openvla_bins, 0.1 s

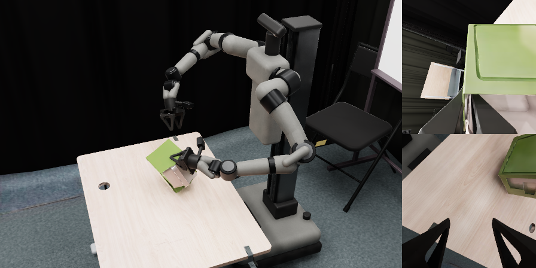R -118 -31 2038, 17 98 7, -48 15 -86, 67. L -112 96 1777, -83 -11 54, 36 64 68, 7. Camera 1245, 0 -83 -56

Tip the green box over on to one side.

127 130 126 122 138 129 186 126 128 128 123 115 127 0
